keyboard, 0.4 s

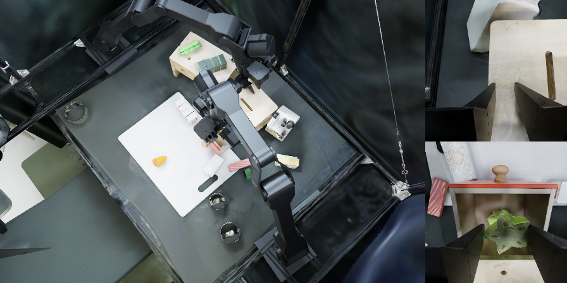R 24 944 315, 0 100 1, -66 -1 75, 42. L 141 937 445, 38 86 -35, -74 5 -67, 21. Camera 1061, 0 96 27, 100 0 0

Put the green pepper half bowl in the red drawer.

R> a2 f22 s1 x7
